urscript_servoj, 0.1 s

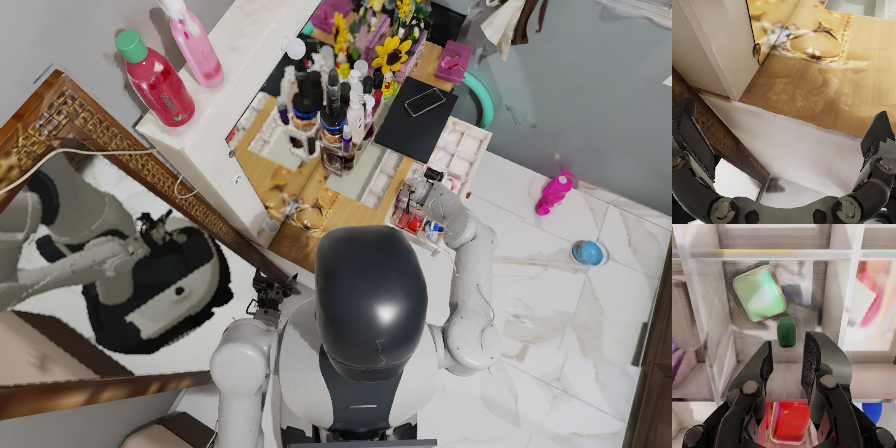R joints -4 -72 -61 -42 80 24 16, 541 -328 77, 27 -15 -95, -47 -88 1, 24. L joints 139 -82 -90 -114 87 -6 19, 253 239 224, 96 -15 -25, -15 -99 0, 121. Camera 29 34 1449, 30 0 -95, -3 -100 -1
servoj([-0.0725, -1.2617, -1.0677, -0.7392, 1.4042, 0.4219, 0.2728]) # right
rq_move(204) # right
servoj([2.4194, -1.4397, -1.5773, -1.9959, 1.5239, -0.0984, 0.3394]) # left
rq_move(0) # left

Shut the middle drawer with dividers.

servoj([0.0622, -1.1476, -0.9727, -0.9711, 1.3151, 0.5137, 0.1916]) # right
